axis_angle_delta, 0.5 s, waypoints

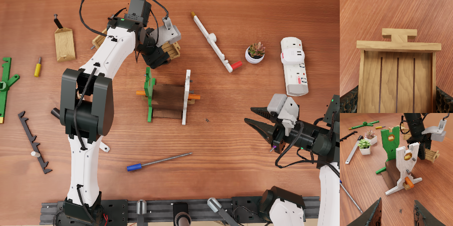R 214 -173 237, 50 76 -40, 84 -55 1, 29. L 491 41 48, 18 -45 -88, -91 -42 3, 61. Camera 27 19 880, 30 0 -95, -3 -100 -1

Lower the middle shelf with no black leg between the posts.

right position: 0.0 0.0 0.0
left position: 0.3 -0.1 2.4; rotation: -0.32 -0.95 0.00 1.7; gripper: 2.1
